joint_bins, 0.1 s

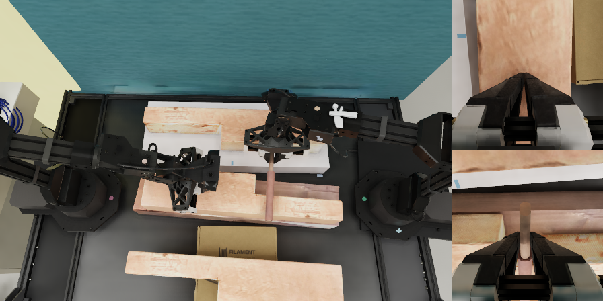R joints -11 7 2 7 85 78, 79 -82 177, -14 -2 -99, -7 -100 3, 10. L joints 0 -12 36 -2 36 5, 0 86 160, -3 -49 -87, -100 5 0, 0. Camera -182 29 915, 35 1 -94, 2 -100 0

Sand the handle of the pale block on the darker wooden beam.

126 116 142 127 126 125 0 128 128 128 128 128 128 0
